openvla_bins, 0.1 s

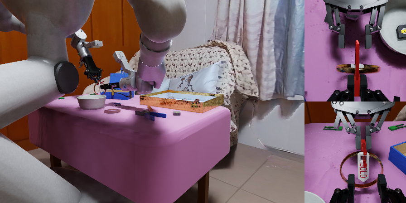R -214 -69 965, -72 2 70, 69 -13 71, 29. L -264 -100 1003, 46 85 -27, -68 15 -72, 7. Camera 180, -1 -98 -17

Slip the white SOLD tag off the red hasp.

127 128 129 128 128 128 107 128 128 128 128 128 128 0
